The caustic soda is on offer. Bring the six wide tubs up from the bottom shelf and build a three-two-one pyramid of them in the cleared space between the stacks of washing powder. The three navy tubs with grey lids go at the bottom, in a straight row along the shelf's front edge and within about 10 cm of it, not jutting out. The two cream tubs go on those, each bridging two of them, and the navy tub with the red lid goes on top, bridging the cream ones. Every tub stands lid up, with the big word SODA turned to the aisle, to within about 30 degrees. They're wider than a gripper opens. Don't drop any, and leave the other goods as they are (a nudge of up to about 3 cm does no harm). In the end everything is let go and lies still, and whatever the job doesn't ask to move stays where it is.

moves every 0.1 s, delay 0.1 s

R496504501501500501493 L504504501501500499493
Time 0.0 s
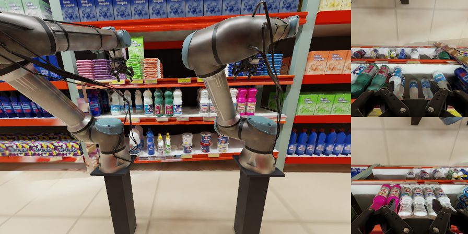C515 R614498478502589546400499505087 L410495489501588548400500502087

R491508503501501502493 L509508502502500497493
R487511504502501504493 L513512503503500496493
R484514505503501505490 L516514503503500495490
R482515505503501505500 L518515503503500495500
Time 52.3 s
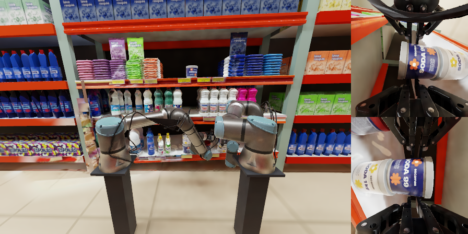C515 R627625526535521591511402518015 L602625543584519551489598482015

R497498503 L503502497
R497498503 L503502496
R497498503 L503502497
R497497503 L503501497
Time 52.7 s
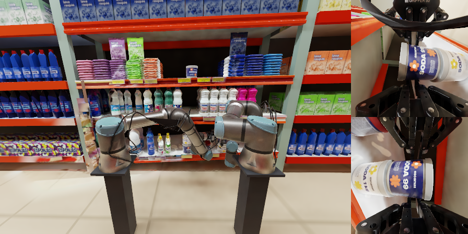C515 R626625527535521591511402518015 L603625543584519552489598482015

R496497503 L503501496
R496498503 L503501496
R497498503 L503501496
R497498502 L503501495
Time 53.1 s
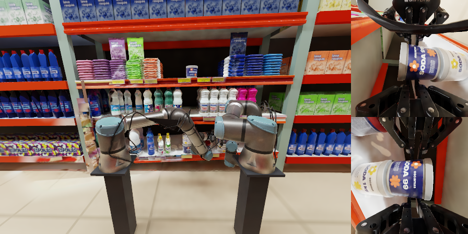C515 R626625527536521591511402518015 L603625543583519552489598482015

R497498502 L503501495
R497498502 L503501495
R497498502 L503501495
R497498502 L503501495
R497498502 L503501495
R494494500 L500497493
R492490497500500500500 L497493491
R487489494 L492492488
R484489491500502500500 L489490485
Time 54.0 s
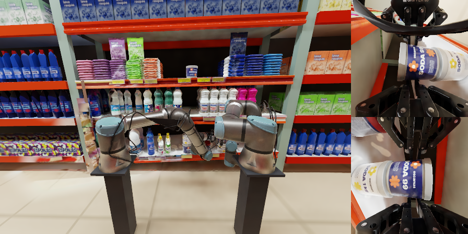C515 R625625527536521591511402518015 L602625543583520552488598482015

R481491489 L487490484
R480493487499502500500 L485493482
R479495487 L484494481499501500500
R479496486499502500500 L484495481
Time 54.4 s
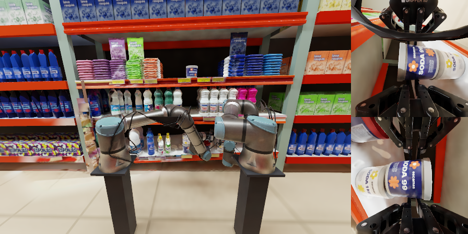C515 R622623524538521590512402518015 L598624540583520552488598482015

R479497486 L483496481
R479498486 L483496481
R478499486499501500500 L483497481499500500500
R479499486499501500500 L484497481
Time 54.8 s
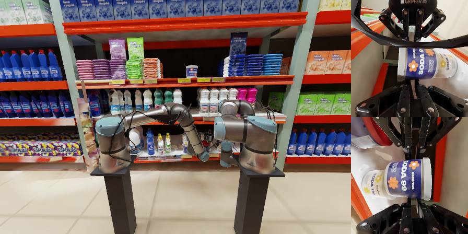C515 R617622521540522589512403519015 L594623536583521552488597481015

R479499486 L484497481
R480499486 L484496481
R480499485 L484496481500499500500
R480498485 L485496480
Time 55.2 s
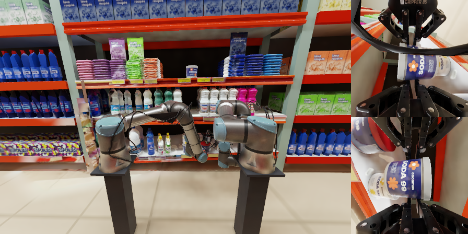C515 R613622517541523588512403519015 L589623532582521553488597480015

R481497485 L485495480
R481496485 L485494480500499499500
R481496486499498499500 L485493480500499499500
R481495486 L485493480500498499500
